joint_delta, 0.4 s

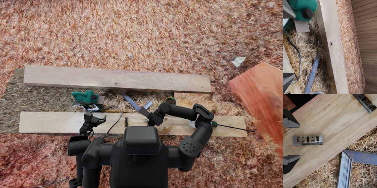R joints -57 -42 81 -123 -141 66 -81, 212 -83 106, -2 8 -100, 82 -57 -6, 62. L joints 52 9 41 -160 21 48 -32, 266 318 203, 80 -24 -55, -29 -96 -2, 107. Camera 64 -3 1202, 34 1 -94, 4 -100 0

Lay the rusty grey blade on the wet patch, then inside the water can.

R428535598499502444498499
